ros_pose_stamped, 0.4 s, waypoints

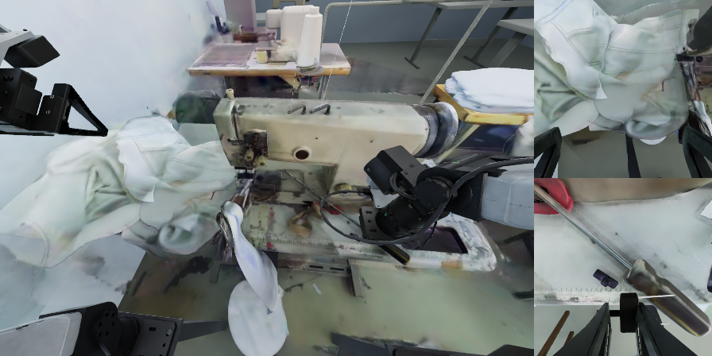R 238 -214 53, 11 0 -99, -1 -100 0, 24. L 271 354 322, 49 -1 -87, 0 -100 1, 98. Camera 61 5 476, 62 9 -78, 9 -100 -5
right_pose: {position: {x: 0.2380, y: -0.2140, z: 0.0525}, orientation: {x: -0.999, y: 0.007, z: -0.054, w: 0.001}}
right_gripper: {position: 0.0237}
left_pose: {position: {x: 0.2709, y: 0.3542, z: 0.3225}, orientation: {x: 0.967, y: -0.001, z: 0.256, w: 0.004}}
left_gripper: {position: 0.0982}

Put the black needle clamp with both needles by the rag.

right_pose: {position: {x: 0.2460, y: -0.1504, z: 0.0589}, orientation: {x: -0.997, y: 0.032, z: -0.068, w: -0.002}}
right_gripper: {position: 0.0197}
left_pose: {position: {x: 0.2709, y: 0.3541, z: 0.3225}, orientation: {x: 0.967, y: -0.001, z: 0.256, w: 0.004}}
